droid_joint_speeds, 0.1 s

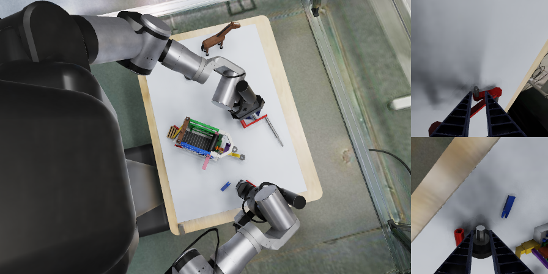R joints -38 -16 28 -59 -41 78 68, 340 -110 31, -16 16 -97, -69 69 23, 28. L joints -37 28 -47 -61 37 40 -48, 454 146 21, 39 -14 -91, 91 22 36, 23. Camera 211 -50 995, 4 16 -99, 97 -24 0

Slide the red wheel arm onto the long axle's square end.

[0.00, 0.00, 0.00, -0.01, 0.00, 0.00, 0.00, 0.73, 0.00, 0.01, 0.00, -0.02, 0.00, 0.01, 0.00, 0.76]
